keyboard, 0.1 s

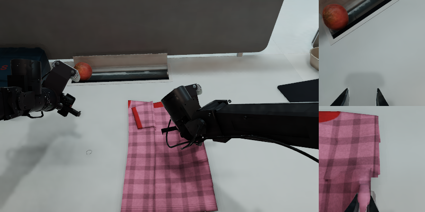R 100 534 466, 16 70 70, 96 -27 4, 12. L -275 503 534, 12 66 74, 86 30 -41, 31. Camera 606, 0 71 71, 100 0 0

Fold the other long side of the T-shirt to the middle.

R> a1 r1 x12
